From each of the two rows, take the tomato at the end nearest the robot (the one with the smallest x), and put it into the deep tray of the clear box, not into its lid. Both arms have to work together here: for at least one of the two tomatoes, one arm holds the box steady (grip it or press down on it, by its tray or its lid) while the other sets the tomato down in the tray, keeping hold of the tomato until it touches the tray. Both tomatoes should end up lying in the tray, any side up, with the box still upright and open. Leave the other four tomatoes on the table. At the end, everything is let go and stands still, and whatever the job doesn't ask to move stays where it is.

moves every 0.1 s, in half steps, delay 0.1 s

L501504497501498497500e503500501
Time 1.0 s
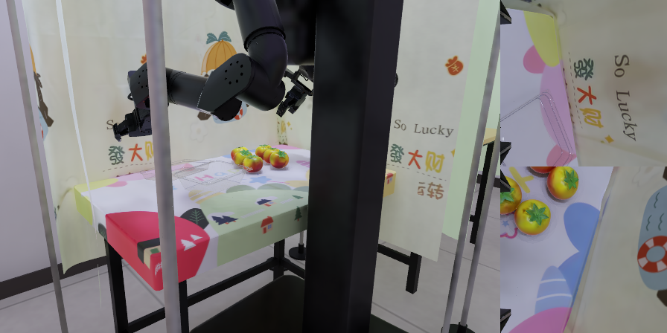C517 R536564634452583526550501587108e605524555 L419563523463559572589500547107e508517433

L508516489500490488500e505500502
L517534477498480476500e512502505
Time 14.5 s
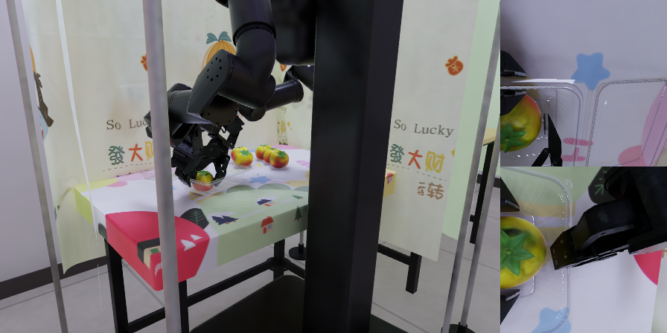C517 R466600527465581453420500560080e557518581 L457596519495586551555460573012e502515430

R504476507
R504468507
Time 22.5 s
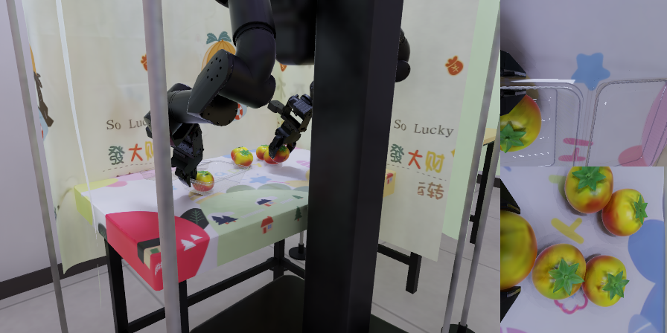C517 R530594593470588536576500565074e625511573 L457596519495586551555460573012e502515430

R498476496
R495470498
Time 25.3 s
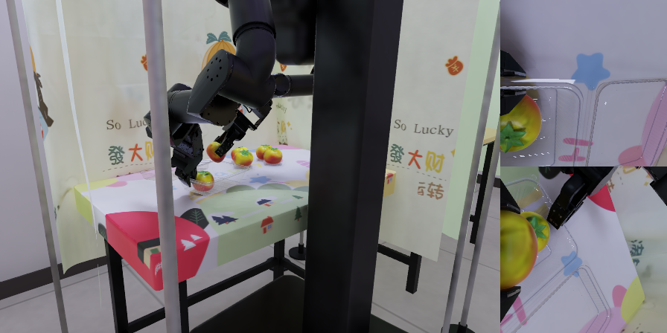C517 R473580540439571464461513591074e580516593 L457596519495586551555460573012e502515430

R509530491527444490500e415460537
R514532513528452489500e429458532
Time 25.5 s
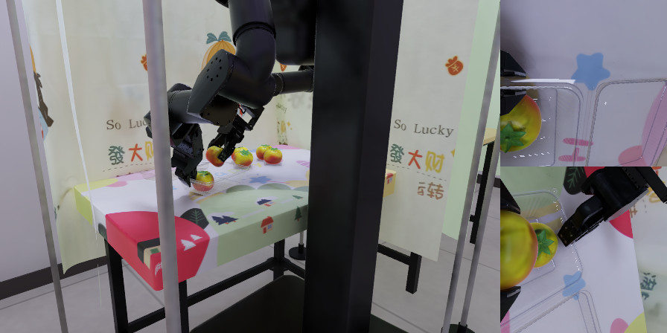C517 R474582537448575459446508584074e573513596 L457596519495586551555460573012e502515430

R516532530527460487500e439460526
R514524534523468488500e451466520
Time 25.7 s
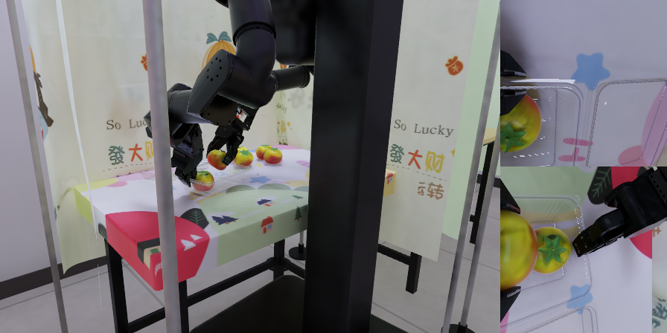C517 R476586537459581458432504573074e566509600 L457596519495586551555460573012e502515430

R508516532519478492500e465472515
R503508521511488496500e480482509
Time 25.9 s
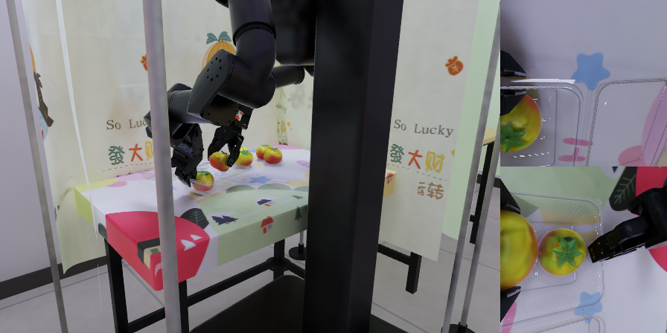C517 R478589541469587461423501563074e560505602 L457596519495586551555460573012e502515430

R501504511505494497500e490492503
hold
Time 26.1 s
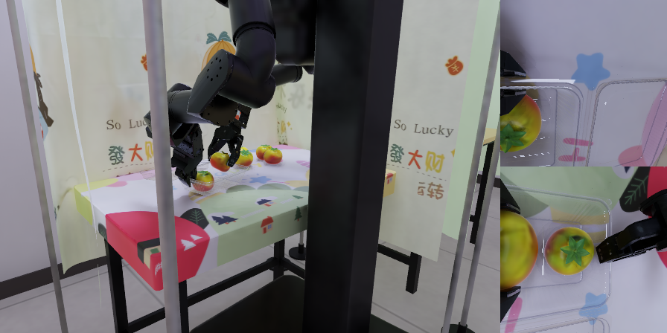C517 R478589543471588462421500561074e559504603 L457596519495586551555460573012e502515430

hold
hold
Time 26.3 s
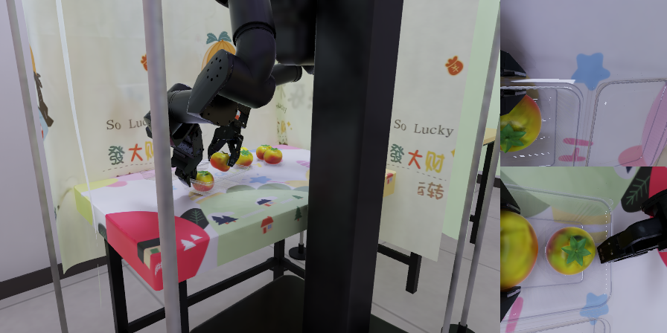C517 R478589543472588462420500560074e558504603 L457596519495586551555460573012e502515430

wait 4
R500510500
R500518500
R501520497
